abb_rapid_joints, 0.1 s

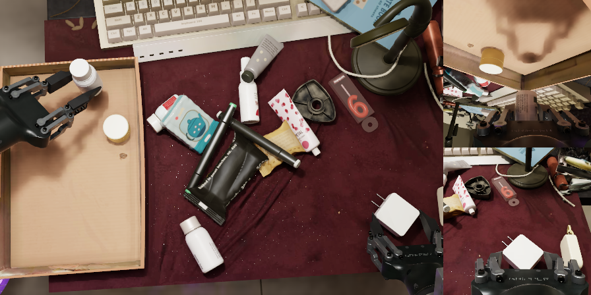R joints -15 22 -91 129 79 17 61, 310 -241 39, 66 0 -75, 0 -100 0, 63. L joints -20 -33 117 -90 95 30 -11, 515 177 84, 54 -69 -48, 76 64 -8, 34. Camera 249 7 1000, 18 -1 -98, -6 -100 0
T_ROB_R: MoveAbsJ [-14.6,21.6,-91.5,129.2,78.7,16.9,60.7], vmax, fine, tool0;
T_ROB_R: g_MoveTo 63.4;
T_ROB_L: MoveAbsJ [-19.8,-33.1,117.0,-90.4,94.8,29.9,-10.6], vmax, fine, tool0;
T_ROB_L: g_MoveTo 34.0;

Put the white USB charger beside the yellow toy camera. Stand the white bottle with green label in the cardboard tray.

T_ROB_R: MoveAbsJ [-16.1,23.5,-91.8,126.3,78.3,18.5,60.1], vmax, fine, tool0;
T_ROB_R: g_MoveTo 22.2;
T_ROB_L: MoveAbsJ [-9.5,-35.9,112.7,-82.6,101.3,35.8,-8.1], vmax, fine, tool0;
T_ROB_L: g_MoveTo 0.0;
